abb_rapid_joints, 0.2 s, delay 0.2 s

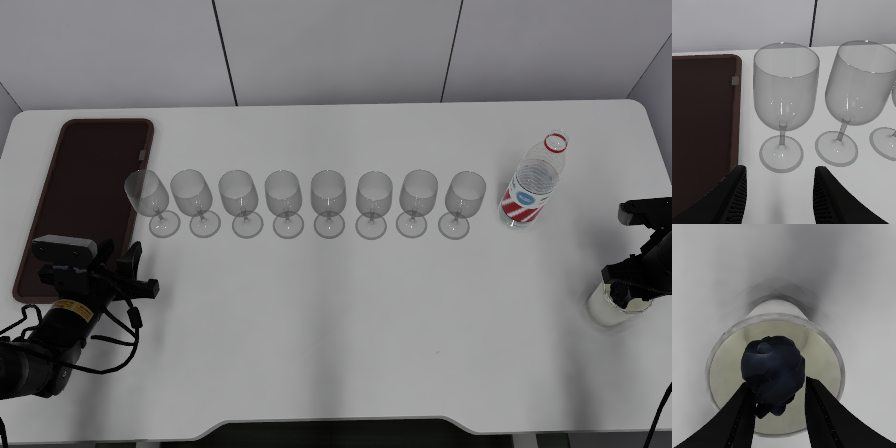R joints -21 102 -63 -1 57 -22, 297 -420 97, 0 0 -100, 3 -100 0, 26. L joints 14 96 -19 28 -50 -10, 357 314 113, 89 -15 -43, -16 -99 1, 36. Camera -4 1 866, 47 0 -88, 0 -100 0
T_ROB_R: MoveAbsJ [-21.3,102.0,-63.3,-1.4,56.6,-22.2], vmax, fine, tool0;
T_ROB_R: g_MoveTo 25.6;
T_ROB_L: MoveAbsJ [13.7,95.8,-18.8,28.5,-49.9,-9.7], vmax, fine, tool0;
T_ROB_L: g_MoveTo 35.5;

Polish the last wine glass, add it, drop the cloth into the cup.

T_ROB_R: MoveAbsJ [-21.2,101.6,-64.1,-1.4,57.8,-22.1], vmax, fine, tool0;
T_ROB_R: g_MoveTo 37.6;
T_ROB_L: g_MoveTo 36.1;
